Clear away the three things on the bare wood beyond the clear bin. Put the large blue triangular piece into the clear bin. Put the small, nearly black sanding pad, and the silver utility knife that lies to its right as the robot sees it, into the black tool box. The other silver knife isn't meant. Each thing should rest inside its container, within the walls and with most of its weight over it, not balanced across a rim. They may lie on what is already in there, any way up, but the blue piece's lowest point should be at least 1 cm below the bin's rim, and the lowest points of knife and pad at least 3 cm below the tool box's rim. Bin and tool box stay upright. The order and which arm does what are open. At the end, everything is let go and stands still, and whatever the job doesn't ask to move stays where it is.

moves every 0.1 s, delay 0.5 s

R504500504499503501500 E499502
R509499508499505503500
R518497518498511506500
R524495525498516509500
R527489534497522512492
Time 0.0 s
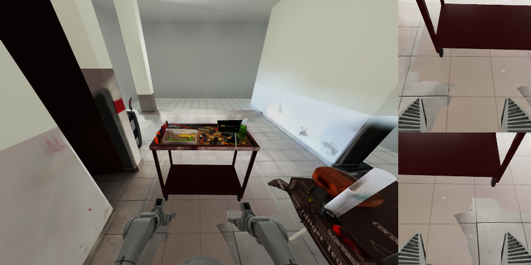C529 R569714344499588548600500503119e558606230 L450710348499587550600499503119e443606228 E500530

R530486537497525513492
R526482540497525513492
R524480540497525513500
R521476539498525513494
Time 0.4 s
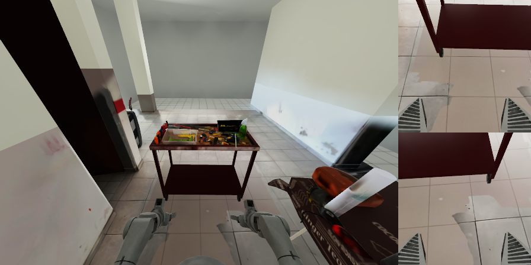C529 R575714348500589546599505491119e557606236 L450710348499587550600499503119e443606228 E500530

R519474538498525512500
R517472536498526512493
R515470537498526512500e509465557
R513468535498525511494e511463550
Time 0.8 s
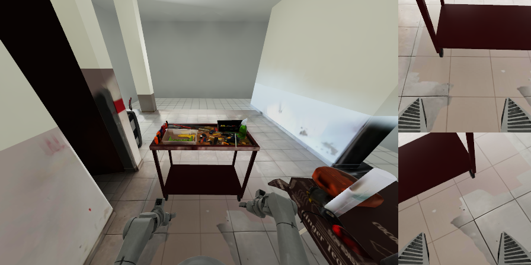C529 R591710359501592540588518456108e554603259 L450710348499587550600499503119e443606228 E500530

R520468530498526509500
R517465530499527509493
R513463530499527509495
R513462527498527508494
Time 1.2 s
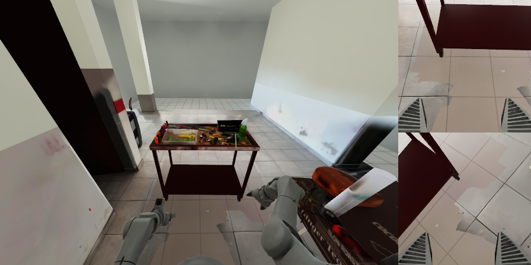C529 R602703369501594534561527426099e554592284 L450710348499587550600499503119e443606228 E500530

R513461525498527508500
R511460521498527507493
R511460517498528507495
R508461513498528506494e502452521
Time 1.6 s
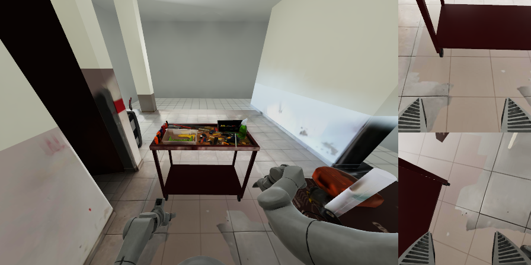C529 R611692377501596527520527406088e559575303 L450710348499587550600499503119e443606228 E500530

R507461511498528506500e504443521
R506455513498528505493
R507452512498529504495
R504454505498529504493
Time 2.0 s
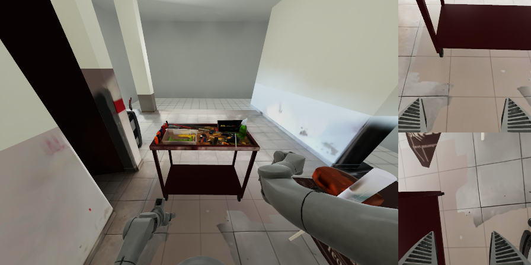C529 R616679381501598521480521404079e561558313 L450710348499587550600499503119e443606228 E500530

R503454503498529504500
R501454498497529503494
R500453497497529503500
R496454493497529502493
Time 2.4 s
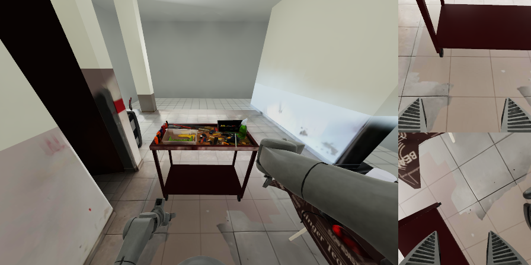C529 R618668382501599516447514417072e562542319 L450710348499587550600499503119e443606228 E500530

R496453490497529502495
R491454486496529502494e502462494
R490454485496529502500
R492458486497525500495
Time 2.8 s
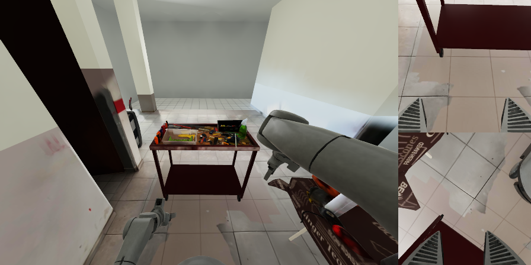C529 R618650379501600509414506449062e565521320 L450710348499587550600499503119e443606228 E500530

R490464486498522500500
R491474491499515501500e505475493
R494482495499510500500e512478493
R500488500500505500500
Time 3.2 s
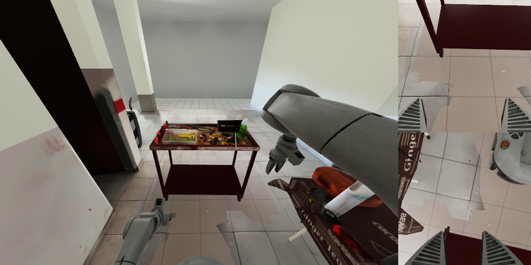C529 R616635373501600503402502482054e565509319 L450710348499587550600499503119e443606228 E500530

R501493501
hold
hold
hold
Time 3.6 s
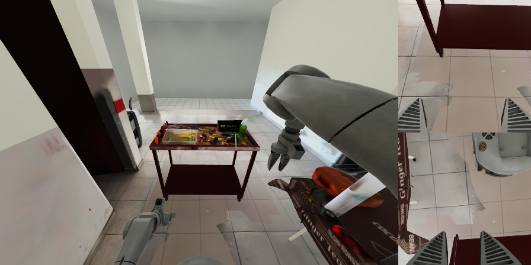C529 R612624368501600499400501508050e564500317 L450710348499587550600499503119e443606228 E500530

B505500503
B510500507
B515501510
B519501510
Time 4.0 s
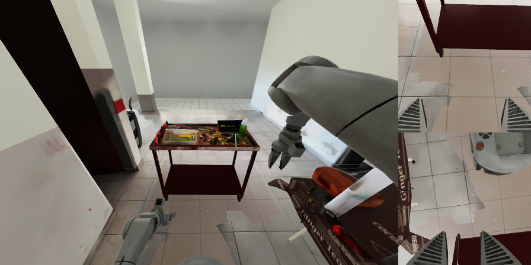C529 R612622368501600500401501511050e566498316 L450710348499587550600499503119e443606228 E500530

B521501512
B522502513
B522502513
B522502513
B522502512
B522503512
B522503512
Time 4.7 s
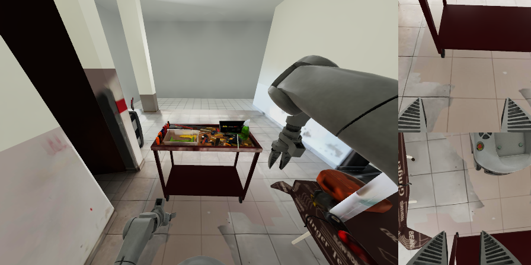C530 R606630375501600499401501511050e560505323 L444718354499587550600499504119e437614235 E500530

B522503512
B522503513
B522503513
B522503513
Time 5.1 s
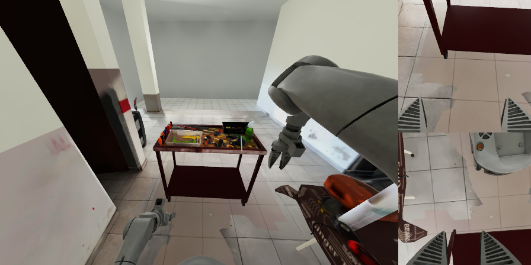C529 R611621372501600499401501511050e565497321 L449709353500587550600499503119e441605234 E500530

B522503512
B523503512
B523503512
B523503512
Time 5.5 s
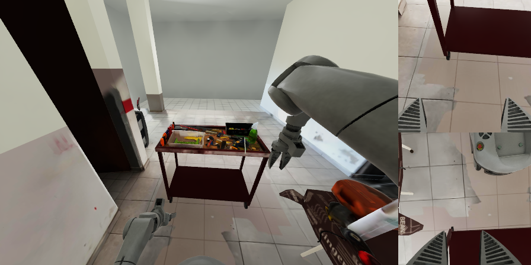C530 R608624371501600499401501511050e562500319 L446712351499587550600499503119e438608232 E500530

B522503512
B522503512
B522503513
B522503513
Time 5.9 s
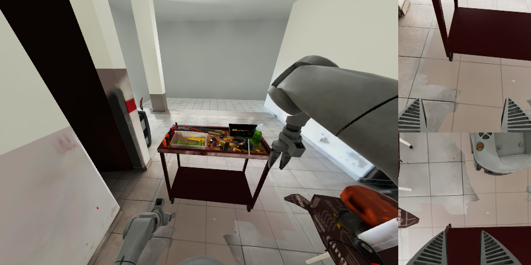C530 R605626370501600499401501512050e559502319 L443715352500587550600499502119e434611233 E500530

B522503513
B522502512
B522502512
B522502512
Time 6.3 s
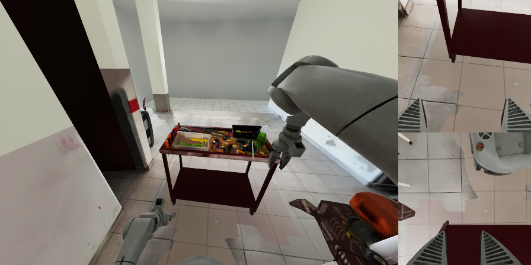C529 R607625368501600499401501510050e561501316 L445713347499587550600499504119e438609228 E500530

B523503512
B523503513
B523503513
B523503513
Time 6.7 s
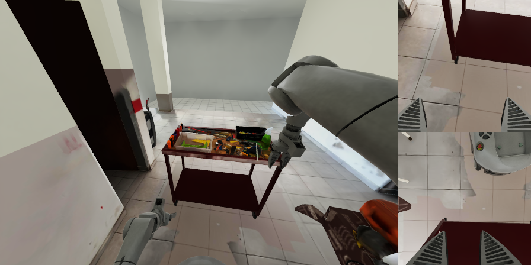C530 R608623371501600499401501512050e562499319 L446711352500587550600499503119e438607232 E500530

B522503512
B522503512
B522503512
B522502512
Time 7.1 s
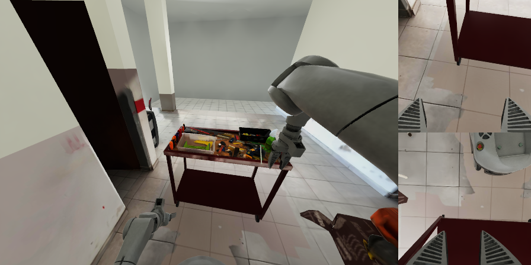C530 R608626368501600499401501512050e562501316 L446714349500587550600499503119e438610230 E500530

B522502513
B523502513
B523503513
B523503513
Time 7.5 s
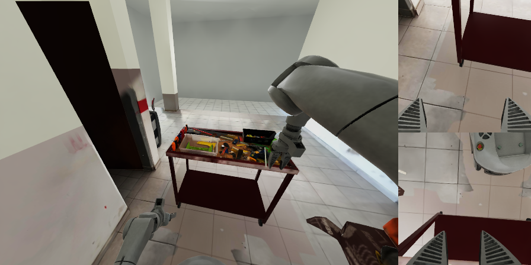C530 R609624368501600499401501512050e563500317 L447712349500587550600499502119e438609230 E500530

B523503512
B522503512
B522502512
B522502512
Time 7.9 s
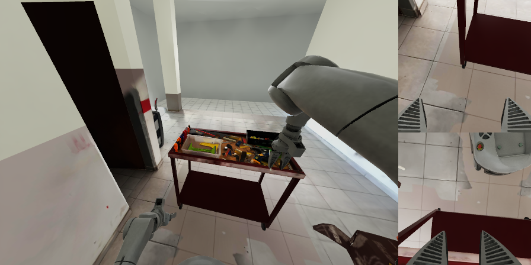C530 R609626371501600499401501511050e563502319 L447714351499587550600499503119e439610232 E500530

B522502512
B523502513
B523503513
B523503513
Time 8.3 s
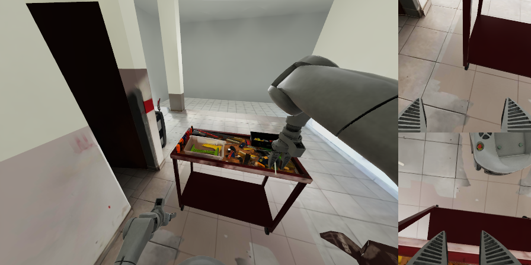C530 R607632370501600499401501511050e561508318 L445720351500587550600499503119e437617231 E500530

B523503512
B522502512
B522502512
B522502512
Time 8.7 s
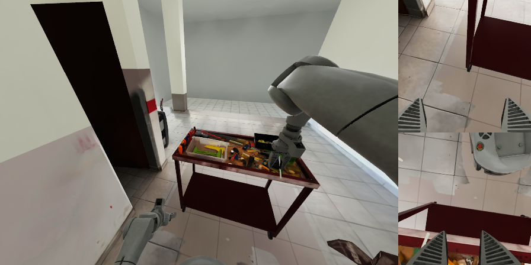C530 R610623365501600499401501512050e563499313 L448711346500587550600499502119e439607227 E500530

B522502513
B523503513
B523503513
B523503512
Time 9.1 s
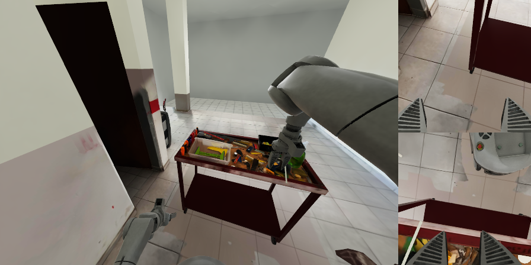C530 R607627369501600499401501512050e561503317 L445715349500587550600499503119e437611230 E500530

B523502512
B523502512
B522502513
B522502513
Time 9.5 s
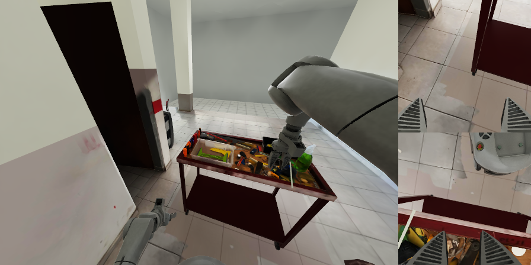C530 R607626371501600499401501510050e562502318 L446714350499587550600499504119e438610230 E500530

B522502513
B522502513
B523502512
B523503512
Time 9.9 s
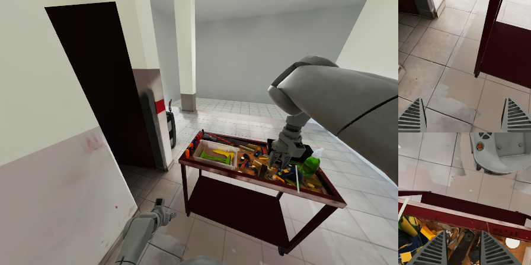C530 R608624369501600499401501512050e562500317 L446712350500587550600499502119e438609230 E500530

B523503512
B523503512
B523502513
B523502513
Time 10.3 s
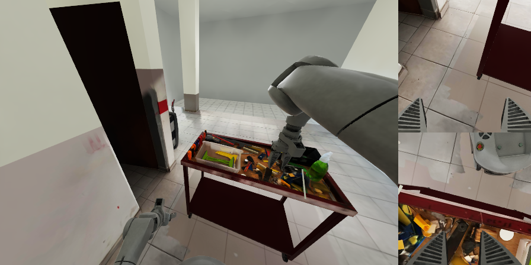C530 R609627369501600499401501512050e562503318 L447716351500587550600499502119e437612232 E500530

B522502513
B522502512
B522502512
B522502512
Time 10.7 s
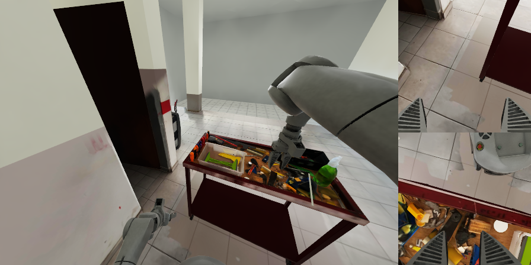C530 R607627369501600499401501511050e561502317 L445715349499587550600499503119e437611230 E500530

B523502512
B523502513
B523502513
B523502513
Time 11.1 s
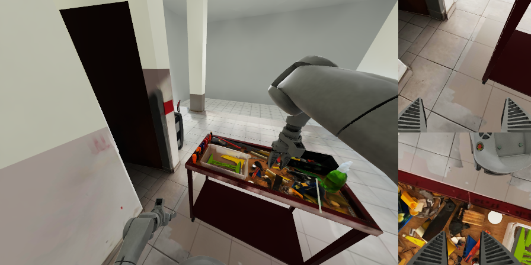C530 R607623369501600499401501512050e561499317 L445711350500587550600499503119e436607231 E500530

B523502512
B523502512
B523502512
B523502513
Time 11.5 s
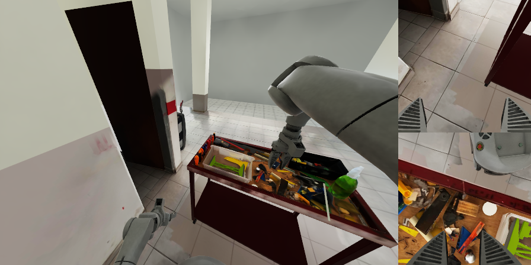C530 R611626370501600499401501511050e566502318 L449714350499587550600499503119e442610230 E500530

B522502513
B522502513
B522502512
B522502512
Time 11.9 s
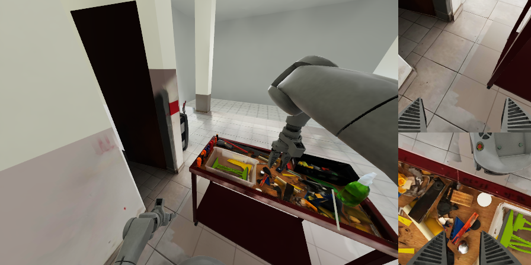C529 R610622365501600499401501513050e563498313 L448710347500587550600499502119e438606228 E500530

B523502512
B523502512
B523502513
B523502513
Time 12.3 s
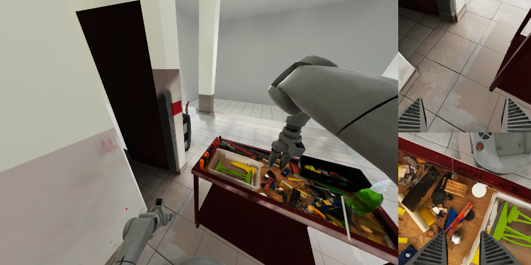C530 R608627369501600499401501511050e562503317 L446715350499587550600499503119e438612230 E500530

B523502513
B523502512
B523502512
B523502512
